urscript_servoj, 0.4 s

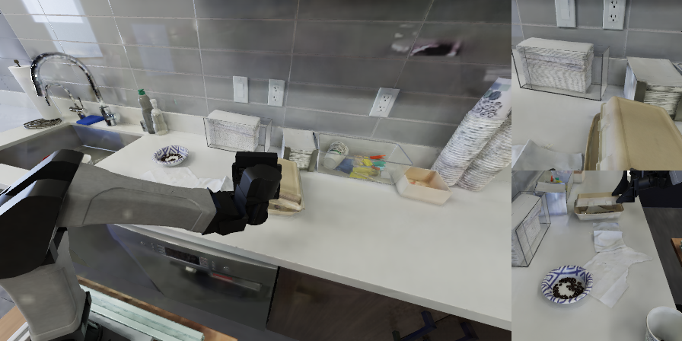R joints -47 107 72 19 -61 -15, 433 -254 114, 96 25 -14, 26 -97 1, 74. Camera 22 -369 482, 76 22 -61, 30 -95 3
servoj([-0.8183, 1.8663, 1.2596, 0.3230, -1.0592, -0.2606])
rq_move(0)

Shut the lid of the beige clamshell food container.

servoj([-0.8234, 1.8034, 1.3150, 0.4111, -1.0503, -0.2672])
